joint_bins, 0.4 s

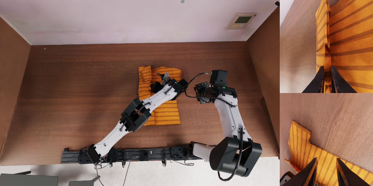R joints -14 81 59 -46 -9 61, 314 -300 135, 38 6 -92, -88 -27 -38, 31. L joints -54 149 130 -76 -49 -35, 390 -62 64, 57 50 -65, -13 -73 -67, 11. Camera 27 30 901, 36 -2 -93, -3 -100 1

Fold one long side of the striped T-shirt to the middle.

128 128 128 128 128 128 87 128 125 123 132 129 130 0
